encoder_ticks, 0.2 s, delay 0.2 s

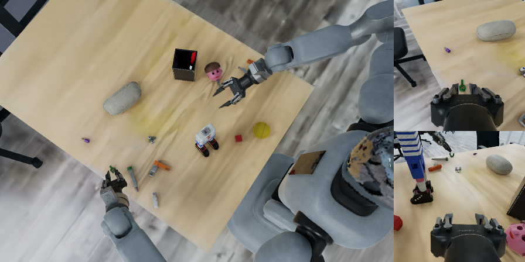R joints -22 23 -54 103 50 -5 -17, 437 -136 49, 40 70 -59, 87 -50 0, 53. L joints 34 -28 21 -79 -55 27 19, 619 330 44, 61 -36 -70, -51 -86 0, 26. Camera 251 250 1356, 14 -18 -97, -82 -57 -1
1800,2308,1439,3216,2619,1989,1853,53,2436,1727,2287,1155,1422,2354,2259,26

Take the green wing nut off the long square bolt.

1800,2308,1439,3216,2619,1989,1853,54,2421,1691,2296,1199,1439,2350,2262,25
